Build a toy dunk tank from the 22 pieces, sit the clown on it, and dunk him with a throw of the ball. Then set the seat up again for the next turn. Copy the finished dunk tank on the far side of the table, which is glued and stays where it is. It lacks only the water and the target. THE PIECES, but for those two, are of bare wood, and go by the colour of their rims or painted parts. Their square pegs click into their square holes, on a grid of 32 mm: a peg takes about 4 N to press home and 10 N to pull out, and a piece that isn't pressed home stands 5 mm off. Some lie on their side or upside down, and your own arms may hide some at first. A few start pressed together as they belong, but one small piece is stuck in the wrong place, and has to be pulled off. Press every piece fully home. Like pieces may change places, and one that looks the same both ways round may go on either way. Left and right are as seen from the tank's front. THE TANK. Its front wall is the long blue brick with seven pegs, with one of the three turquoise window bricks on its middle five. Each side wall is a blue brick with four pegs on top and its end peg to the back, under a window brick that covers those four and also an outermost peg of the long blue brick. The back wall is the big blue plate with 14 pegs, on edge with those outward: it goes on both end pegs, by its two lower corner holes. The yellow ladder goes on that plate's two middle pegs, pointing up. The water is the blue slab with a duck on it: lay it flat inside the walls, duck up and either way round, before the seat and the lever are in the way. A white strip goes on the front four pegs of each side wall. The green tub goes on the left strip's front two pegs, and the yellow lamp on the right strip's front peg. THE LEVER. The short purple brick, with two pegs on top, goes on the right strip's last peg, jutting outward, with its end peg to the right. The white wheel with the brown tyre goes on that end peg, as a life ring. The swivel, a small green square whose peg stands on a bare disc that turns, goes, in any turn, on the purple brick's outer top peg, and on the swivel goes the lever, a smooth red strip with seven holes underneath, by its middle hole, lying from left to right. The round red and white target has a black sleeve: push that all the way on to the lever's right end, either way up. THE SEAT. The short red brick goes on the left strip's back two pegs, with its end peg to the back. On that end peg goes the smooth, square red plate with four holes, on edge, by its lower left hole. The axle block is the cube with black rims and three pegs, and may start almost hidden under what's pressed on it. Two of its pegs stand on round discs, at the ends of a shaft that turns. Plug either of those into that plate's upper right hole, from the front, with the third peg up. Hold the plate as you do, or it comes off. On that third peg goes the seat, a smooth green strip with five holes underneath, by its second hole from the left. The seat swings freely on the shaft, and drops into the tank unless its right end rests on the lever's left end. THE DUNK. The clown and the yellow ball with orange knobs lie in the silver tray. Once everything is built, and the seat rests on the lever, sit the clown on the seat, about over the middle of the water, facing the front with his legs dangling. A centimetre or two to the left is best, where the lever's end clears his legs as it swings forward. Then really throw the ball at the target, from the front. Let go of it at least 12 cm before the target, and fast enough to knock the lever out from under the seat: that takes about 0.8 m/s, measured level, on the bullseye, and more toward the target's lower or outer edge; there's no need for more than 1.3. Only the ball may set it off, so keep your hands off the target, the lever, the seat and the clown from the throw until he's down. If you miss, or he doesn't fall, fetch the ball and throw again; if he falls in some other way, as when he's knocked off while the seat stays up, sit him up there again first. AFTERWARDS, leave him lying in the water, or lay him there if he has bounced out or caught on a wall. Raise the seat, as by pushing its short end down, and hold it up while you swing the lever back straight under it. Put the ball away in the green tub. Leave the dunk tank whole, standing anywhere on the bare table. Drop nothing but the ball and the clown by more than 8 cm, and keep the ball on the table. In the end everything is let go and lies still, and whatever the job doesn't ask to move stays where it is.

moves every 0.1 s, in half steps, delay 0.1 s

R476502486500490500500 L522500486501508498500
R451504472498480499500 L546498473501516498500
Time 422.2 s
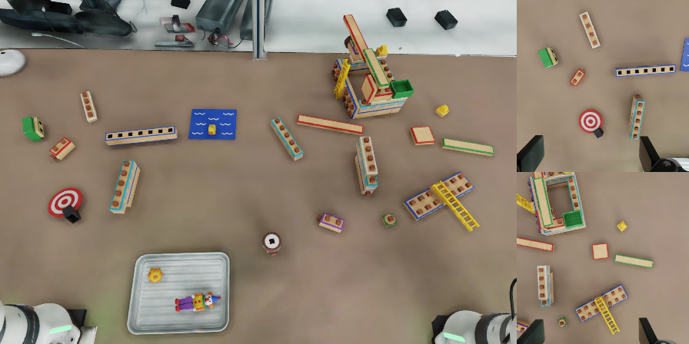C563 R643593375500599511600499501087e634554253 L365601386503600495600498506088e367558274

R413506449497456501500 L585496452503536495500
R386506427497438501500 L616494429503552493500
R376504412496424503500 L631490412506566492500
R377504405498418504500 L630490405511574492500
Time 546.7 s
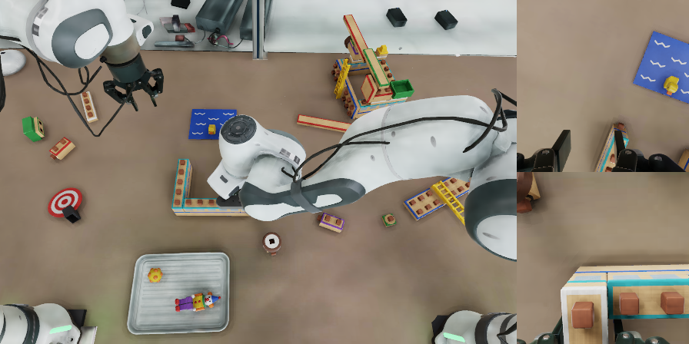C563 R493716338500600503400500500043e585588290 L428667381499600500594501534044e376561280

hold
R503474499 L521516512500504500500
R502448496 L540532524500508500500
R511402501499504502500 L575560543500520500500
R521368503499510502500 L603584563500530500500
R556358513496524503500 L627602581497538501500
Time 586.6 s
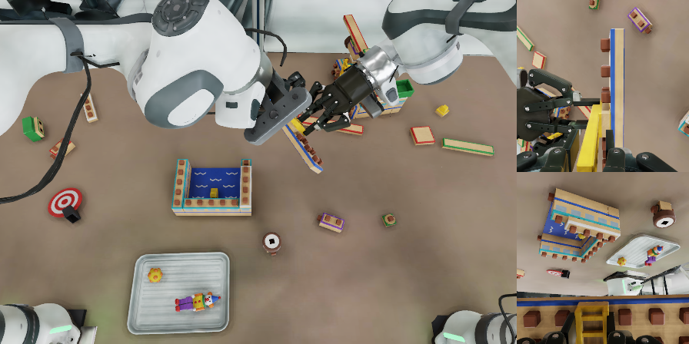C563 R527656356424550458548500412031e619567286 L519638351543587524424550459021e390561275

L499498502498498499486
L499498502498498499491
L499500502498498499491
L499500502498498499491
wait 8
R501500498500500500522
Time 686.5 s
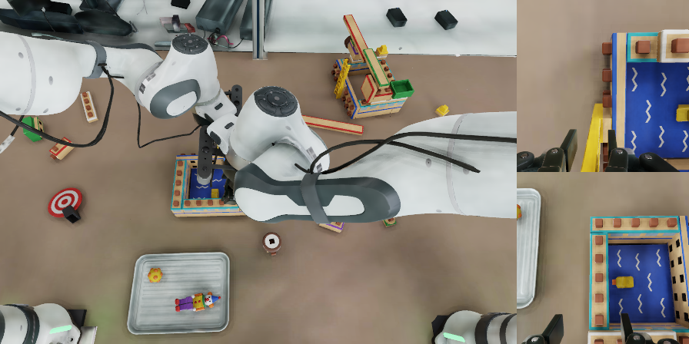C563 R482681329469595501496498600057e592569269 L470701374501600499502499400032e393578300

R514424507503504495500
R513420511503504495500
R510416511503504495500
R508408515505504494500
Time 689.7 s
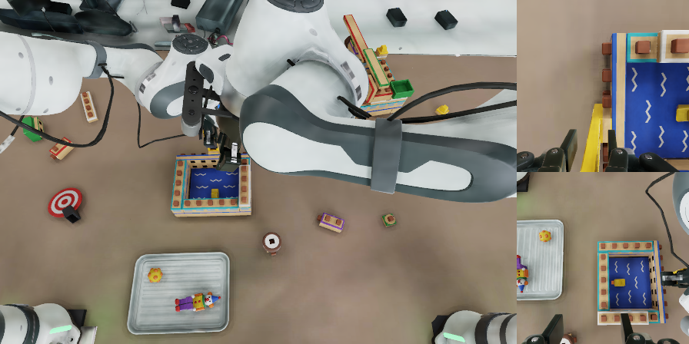C563 R483639328469595501497498600057e604561261 L470701374501600499502499400032e393578300

R501496507
R500498504
hold
hold
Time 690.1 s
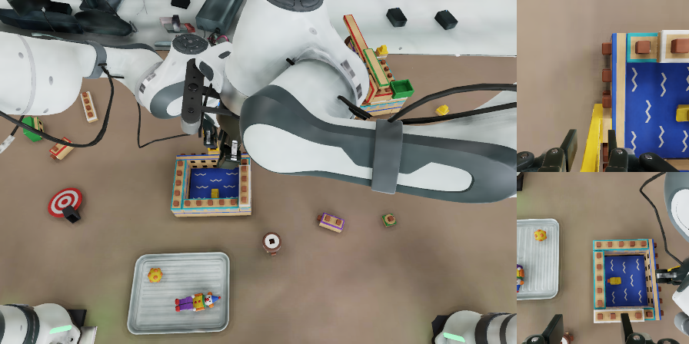C563 R484638329470595503498496600057e604561261 L470701374501600499502499400032e393578300

hold
hold
R504502515e497504507
R523502553499506497500e496506518
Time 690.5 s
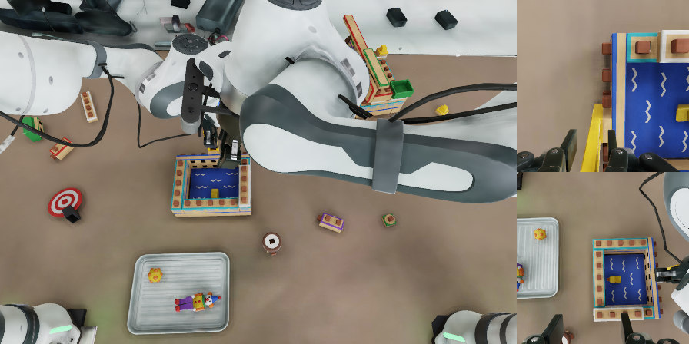C563 R484638329471596503498496600057e604561262 L470701374501600499502499400032e393578300

R554502610498516495500e494512535
R593504676499524493500e495520556
R635506731498534490500e498528579
R598510678498524495500e495526566
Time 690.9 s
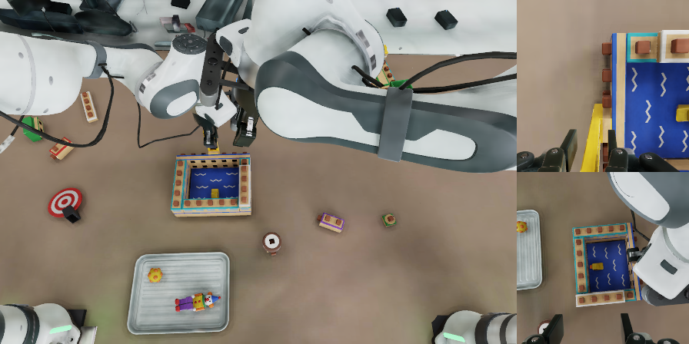C563 R495637345474596506508496600057e605561265 L470701374501600499502499400032e393578300

R629512698497526492500e499532581
R675512717495532491500e509540593
R637510668496524494500e507534577
R695510694495530493500e523540591
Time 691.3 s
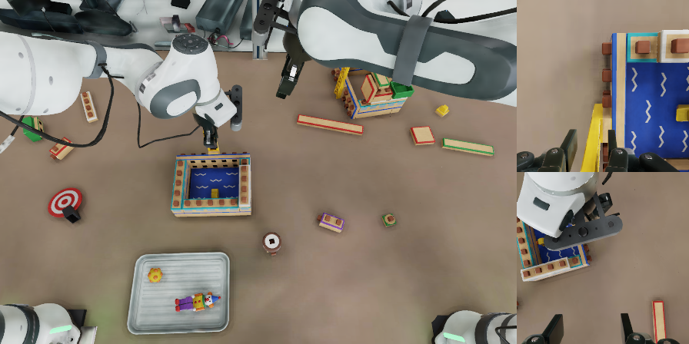C563 R520637376481598509526496596057e607565275 L470701374501600499502499400032e393578300

R751512703494536490500e540548601
R695510654495526493500e532540582
R747512659493532492500e550548590
R793514648491538491500e568554595
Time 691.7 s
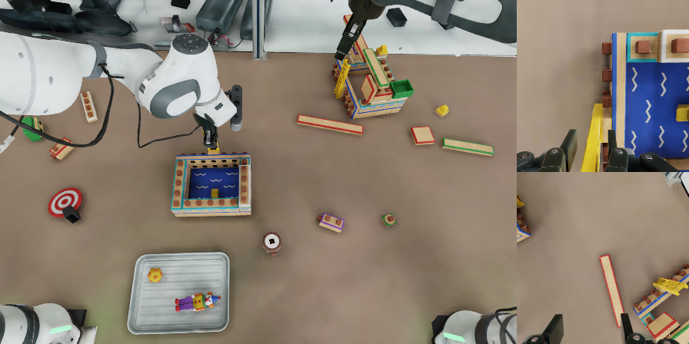C563 R557637403488599509545497589057e614569286 L470701374501600499502499400032e393578300

R721512609494528495500e553546574
R761514599493532497500e572552577
R787516578491534496500e583556571
R712514553493524497500e563546557
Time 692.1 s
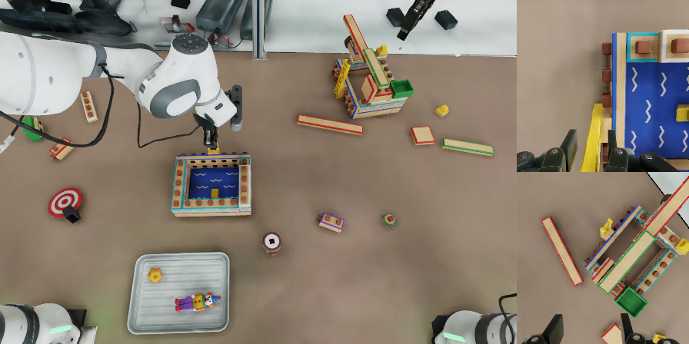C563 R601638419496600507563497578057e624574296 L470701374501600499502499400032e393578300

R733514541492526498500e576550554
R733516523492526498500e579552549
R735516509492526498500e581552544
R708516502494522499500e576548536
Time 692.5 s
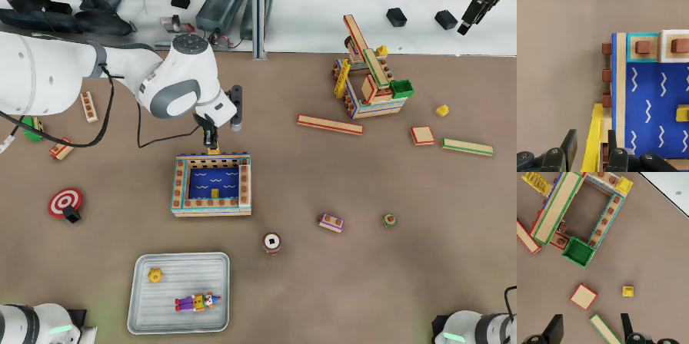C563 R641638422500600502576499565057e635578302 L470701374501600499502499400032e393578300

R640516503497512501500e555540529
R565514509e530530521
R511512514
R486510515501492503500
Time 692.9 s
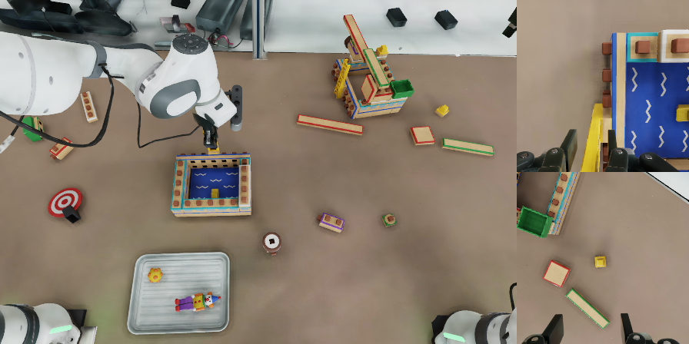C563 R666639420501600500583499555057e644582304 L470701374501600499502499400032e393578300

R484508515501492503500
R489510513499494502500
R494512513499494502500
R494512513501494503500
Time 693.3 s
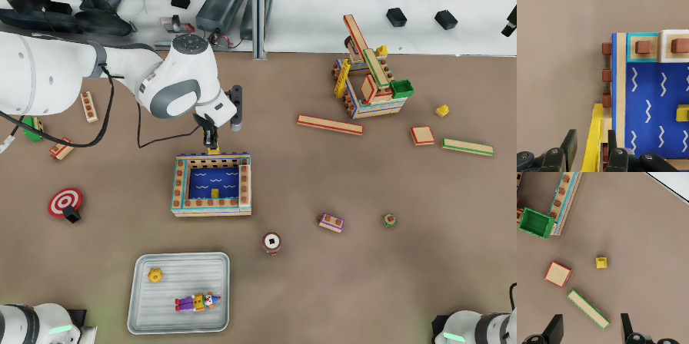C563 R665639421501600500583499556057e644582304 L470701374501600499502499400032e393578300

R495514515501494503500
R494514513501494503500
R494512513501494503500
R494512513501494503500
R494512513501494503500
R494512513501494503500
R494512513501494503500
R494512513501494503500
